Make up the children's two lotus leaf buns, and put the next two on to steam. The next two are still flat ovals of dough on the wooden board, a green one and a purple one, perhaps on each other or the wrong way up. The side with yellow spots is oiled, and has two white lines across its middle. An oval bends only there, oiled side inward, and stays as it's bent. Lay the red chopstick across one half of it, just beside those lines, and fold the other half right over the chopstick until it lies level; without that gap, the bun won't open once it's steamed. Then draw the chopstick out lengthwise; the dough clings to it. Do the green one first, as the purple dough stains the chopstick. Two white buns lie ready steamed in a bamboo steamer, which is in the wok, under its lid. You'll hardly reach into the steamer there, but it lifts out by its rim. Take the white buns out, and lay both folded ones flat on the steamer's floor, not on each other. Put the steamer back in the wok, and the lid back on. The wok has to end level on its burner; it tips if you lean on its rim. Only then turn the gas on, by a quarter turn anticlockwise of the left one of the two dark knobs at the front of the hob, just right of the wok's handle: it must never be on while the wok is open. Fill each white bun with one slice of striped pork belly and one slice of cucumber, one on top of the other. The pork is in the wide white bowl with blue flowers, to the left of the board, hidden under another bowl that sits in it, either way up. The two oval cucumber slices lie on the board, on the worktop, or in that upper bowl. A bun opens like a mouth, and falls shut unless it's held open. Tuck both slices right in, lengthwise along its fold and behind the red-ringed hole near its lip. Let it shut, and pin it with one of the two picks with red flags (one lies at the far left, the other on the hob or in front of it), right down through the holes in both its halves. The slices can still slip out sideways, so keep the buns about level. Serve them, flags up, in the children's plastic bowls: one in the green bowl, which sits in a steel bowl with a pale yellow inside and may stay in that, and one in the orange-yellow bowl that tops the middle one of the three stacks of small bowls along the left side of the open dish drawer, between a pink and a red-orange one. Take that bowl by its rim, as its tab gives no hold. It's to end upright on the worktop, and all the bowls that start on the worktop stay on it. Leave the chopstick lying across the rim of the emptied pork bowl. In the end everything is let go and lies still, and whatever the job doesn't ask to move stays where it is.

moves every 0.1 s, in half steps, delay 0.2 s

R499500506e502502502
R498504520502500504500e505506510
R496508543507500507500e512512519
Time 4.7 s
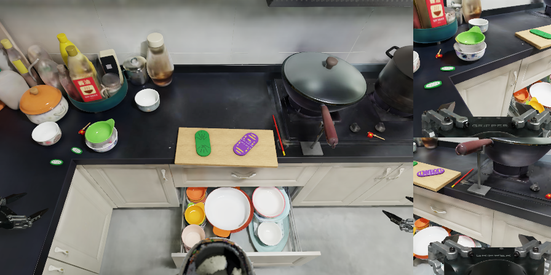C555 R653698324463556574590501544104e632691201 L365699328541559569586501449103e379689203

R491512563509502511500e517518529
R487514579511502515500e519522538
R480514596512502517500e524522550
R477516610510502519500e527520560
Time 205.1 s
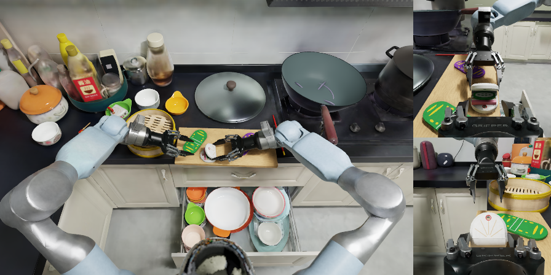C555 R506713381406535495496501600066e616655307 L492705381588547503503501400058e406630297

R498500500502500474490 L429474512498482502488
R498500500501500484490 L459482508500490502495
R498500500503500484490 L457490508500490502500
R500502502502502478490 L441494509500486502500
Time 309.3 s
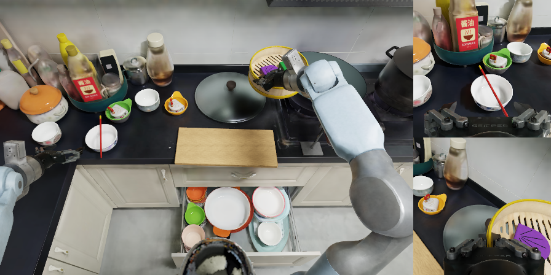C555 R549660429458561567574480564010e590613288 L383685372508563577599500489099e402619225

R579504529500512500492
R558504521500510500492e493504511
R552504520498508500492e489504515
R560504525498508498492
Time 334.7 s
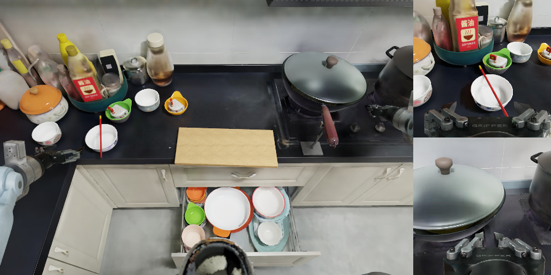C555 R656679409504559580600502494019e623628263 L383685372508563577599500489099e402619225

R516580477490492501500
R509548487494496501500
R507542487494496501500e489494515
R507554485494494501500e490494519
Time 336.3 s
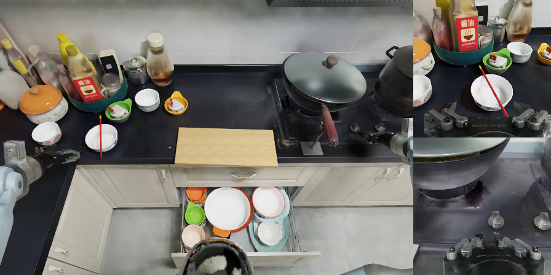C555 R661708400495569572600501505019e622629270 L383685372508563577599500489099e402619225

R502512498
R502508498
R502506498
Re495496506
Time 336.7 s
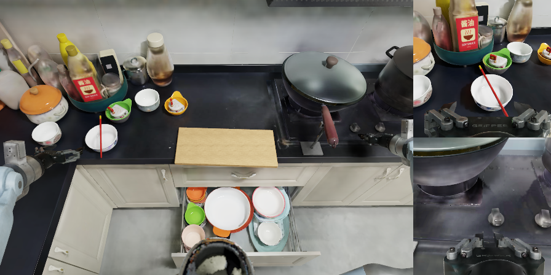C555 R662710400495569572600501506019e622630271 L383685372508563577599500489099e402619225

Re495496506
hold
R496500502
R496500502
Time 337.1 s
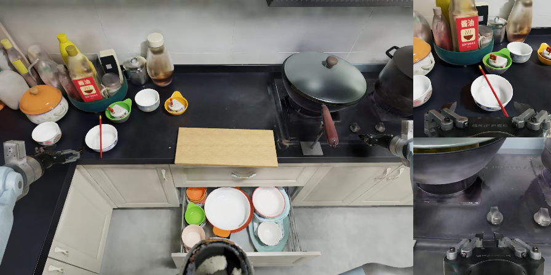C555 R662710399495570572600501506019e622630271 L383685372508563577599500489099e402619225

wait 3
R497502508500498500500
R497506514500496500500
R498508518500496500500
R500508518500496500500
R500508518500496500500
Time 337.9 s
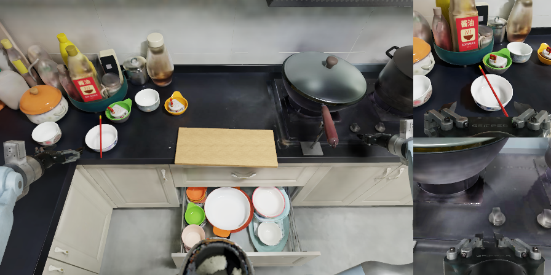C555 R662712402493570571600501508019e622631274 L383685372508563577599500489099e402619225

R502508518500496498500
R500508518500496498500
R500508518500496500500
R498508518500496500500
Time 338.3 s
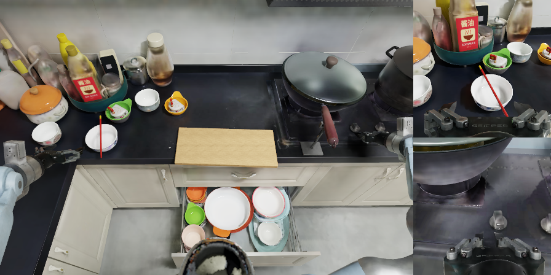C555 R661714405492570571599501511019e622633278 L383685372508563577599500489099e402619225

R500508518500496500500
R499510516
R503510516
R501512516
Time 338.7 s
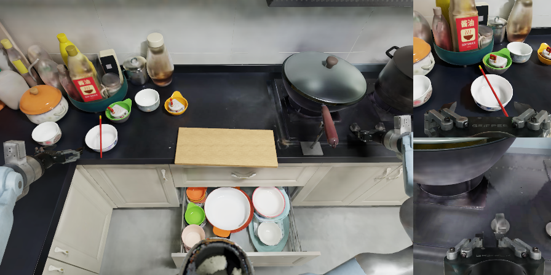C555 R661716408489570570599502513019e622635282 L383685372508563577599500489099e402619225

R499512516
R499506510
R503500506
R506496503
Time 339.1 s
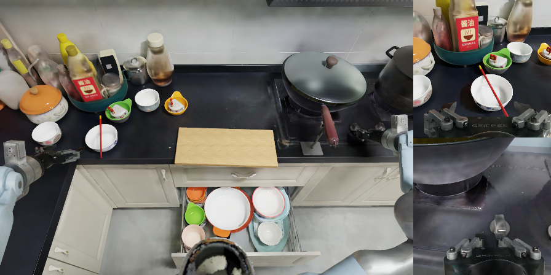C555 R661718411489570570599502513019e622637285 L383685372508563577599500489099e402619225

R508498501
R510498501
R512500501
R514500499
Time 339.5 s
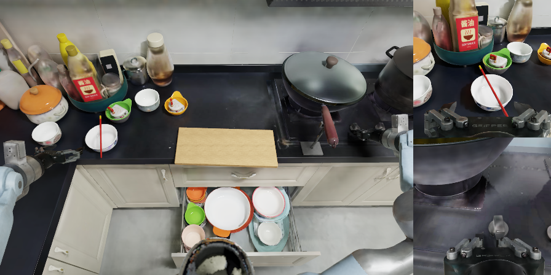C555 R662718411489570570599502514019e622638286 L383685372508563577599500489099e402619225

R514500499
R516500501
R516500503
R516500505
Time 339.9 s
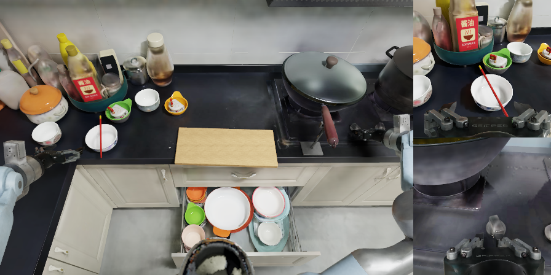C555 R663718411489570570599502514018e623639286 L383685372508563577599500489099e402619225

R514498505
R513498507
R511496507
R509496509
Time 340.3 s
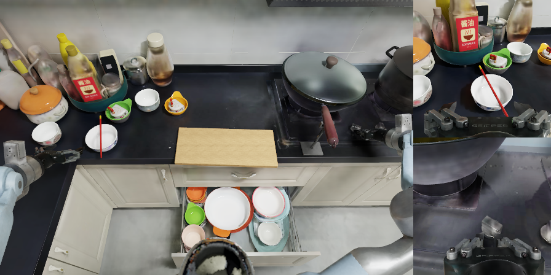C555 R665718412489570570599502514018e623641288 L383685372508563577599500489099e402619225

R505496510
R501498510
R499496510
R497496510
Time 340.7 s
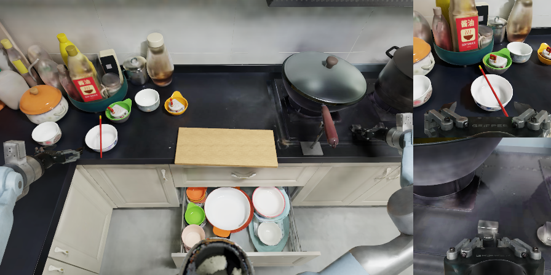C555 R667718413490570570599501513018e623642289 L383685372508563577599500489099e402619225

R495494512
R493494515
R491492515
R500500500500500500500
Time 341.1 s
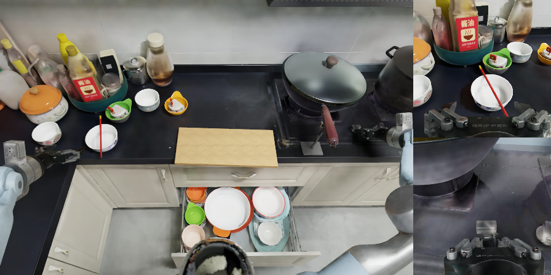C555 R667719413490571570599502513018e623642290 L383685372508563577599500489099e402619225

hold
R500498500
R500498498
hold
R501488490
R504480480
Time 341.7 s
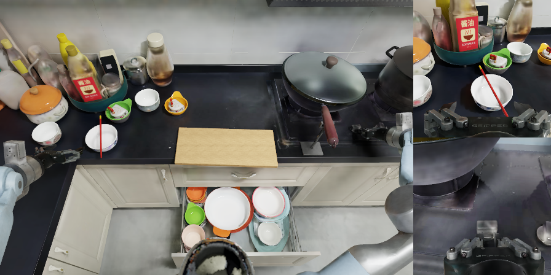C555 R667719413489571569599502513018e623642289 L383685372508563577599500489099e402619225

R510462453500500500540
R514450431500500500540
R513442423500502500540
R509444421500502502540
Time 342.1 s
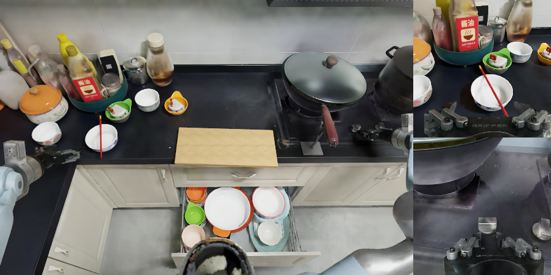C555 R669712405490571570599501513048e623637282 L383685372508563577599500489099e402619225

R504468451500500502540
R503490484500500500528
R498506496498500500513
hold
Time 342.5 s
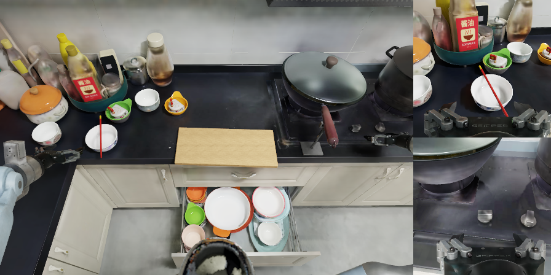C555 R670705395490571570599502513097e623632272 L383685372508563577599500489099e402619225

hold
hold
hold
hold
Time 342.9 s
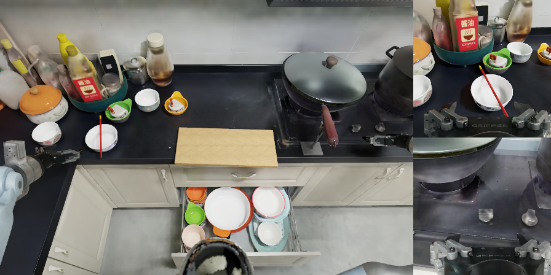C555 R670705395490571570599502513100e623632272 L383685372508563577599500489099e402619225

hold
hold
hold
hold
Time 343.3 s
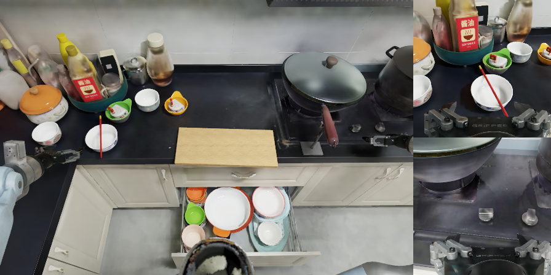C555 R670705395490571569599502513100e623632272 L383685372508563577599500489099e402619225

hold
hold
hold
hold
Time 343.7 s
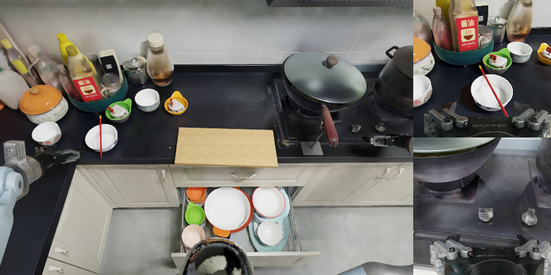C555 R670705395490571569599502513100e623631272 L383685372508563577599500489099e402619225

done
